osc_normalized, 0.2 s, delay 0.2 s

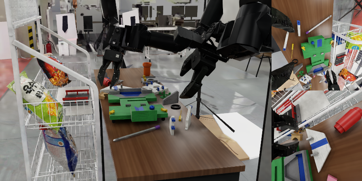R 555 -279 68, 30 22 -93, -89 41 -19, 39. L 357 153 162, 31 -56 -77, -28 -82 49, 92. Camera 698 1046 438, -20 -94 -29, -98 21 0

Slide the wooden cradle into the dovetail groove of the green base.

[-0.001, -0.003, 0.002, 0.001, 0.000, -0.003, 0.17, 0.000, 0.000, 0.000, 0.000, 0.000, 0.000, -1.00]
